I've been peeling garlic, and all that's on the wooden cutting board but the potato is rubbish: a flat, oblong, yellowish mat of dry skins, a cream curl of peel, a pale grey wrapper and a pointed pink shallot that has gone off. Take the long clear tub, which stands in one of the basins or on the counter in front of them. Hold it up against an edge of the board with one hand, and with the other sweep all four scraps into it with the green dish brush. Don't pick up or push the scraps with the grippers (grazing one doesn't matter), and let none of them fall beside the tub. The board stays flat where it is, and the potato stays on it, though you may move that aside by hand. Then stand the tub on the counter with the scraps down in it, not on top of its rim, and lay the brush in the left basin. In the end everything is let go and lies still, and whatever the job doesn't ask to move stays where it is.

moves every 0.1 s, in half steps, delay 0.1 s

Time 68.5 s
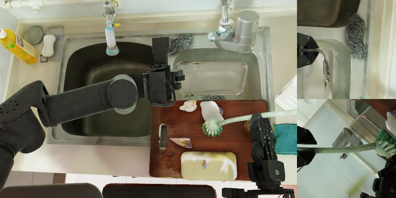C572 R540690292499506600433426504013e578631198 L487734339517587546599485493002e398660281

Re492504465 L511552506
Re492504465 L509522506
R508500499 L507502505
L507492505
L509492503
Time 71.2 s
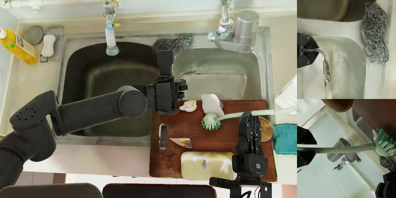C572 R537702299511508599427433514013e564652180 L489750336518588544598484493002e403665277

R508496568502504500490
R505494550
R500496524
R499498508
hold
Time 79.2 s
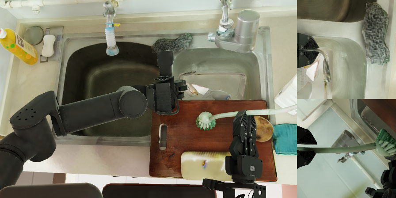C572 R532692290511507599426434513013e567646179 L488750336518588544598484493002e403665276

R496498377494498501490
R496502377492498501490
R497504374492498501490
R497502374492498501490
R497502374492498501490e472450448
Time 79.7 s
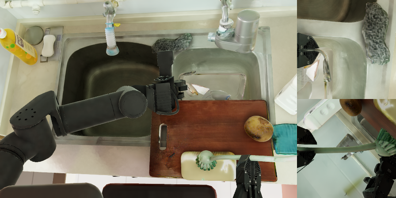C572 R531689263509508599427433512013e566634171 L488750336518588544598484493002e403665276

R497514395494500501490e468466449
R504528410494502499490
R502534457
R501540492
R501524526e480506479
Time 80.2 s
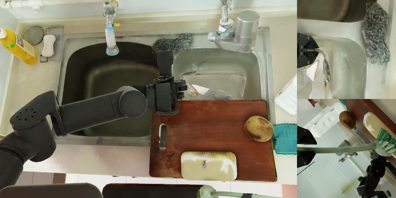C572 R531694244508512599426434514013e562630163 L488750336518588544598484493002e403665276

R501512540e479494475
R513496550
R512500555
R508500557500502500490e496508499
R509498559e493510497
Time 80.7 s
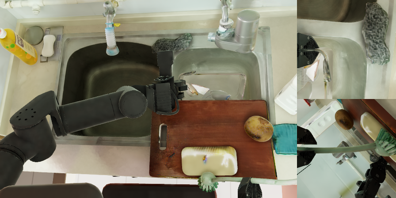C572 R532697255508512599426434514013e560632162 L488750336518588544598484493002e403665276

R516498556
R514500556502504500490
R509498551
R508496543
R504496524
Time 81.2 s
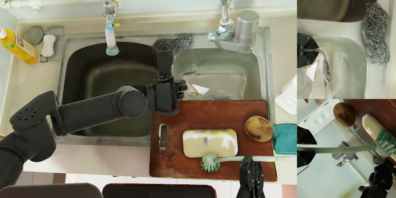C572 R534698268510512599427434515013e560635163 L488750336518588544598484493002e403665276

R502496510
hold
hold
R492500512
R484502523
R485500529
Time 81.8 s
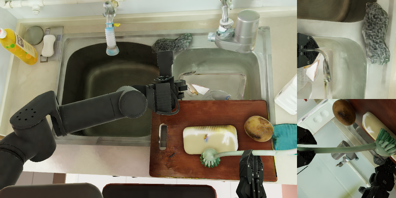C572 R534698271510512599426434515013e561637165 L488750336518588544598484493002e403665276

R490500532
R495500540500502500490
R500502547
R504502546
R506502542
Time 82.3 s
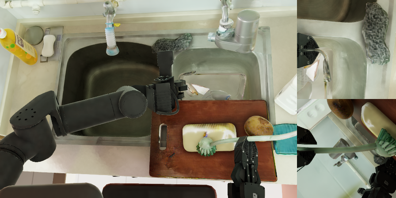C572 R532699280511512599427434516013e560642166 L488750336518588544598484493002e403665276

R502500524
R502500510
hold
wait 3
R501478494504500499490
R501456486
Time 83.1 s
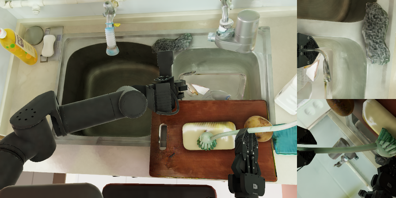C572 R533698284511511599426434516013e561643168 L488750336518588544598484493002e403665276

R498460445504500501490
R496476409
R496516411
R498540433496498501490
R502544467
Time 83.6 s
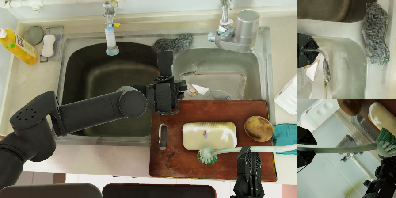C572 R532693270510508599427433513013e560636164 L488750336518588544598484493002e403665276

R501540492
R502524524
R504512546
R507502560502502500490
R506500566
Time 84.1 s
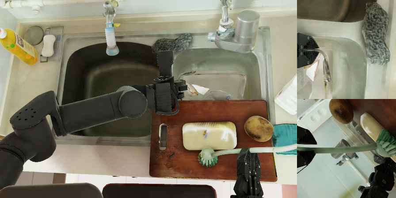C572 R533700273510509599427433513013e559641164 L488750336518588544598484493002e403665276

R504500558
R503500550500502498490
R501498528
R500498510
hold
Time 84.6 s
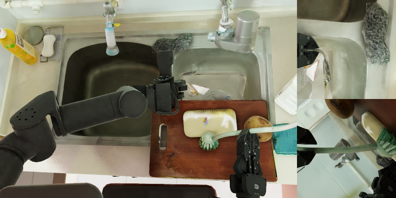C572 R534700285511510599426434515013e560647168 L488750336518588544598484493002e403665276

hold
R501502514500500502490
R503504528
R503502538500502502490
R504502542
R508502564502504498490
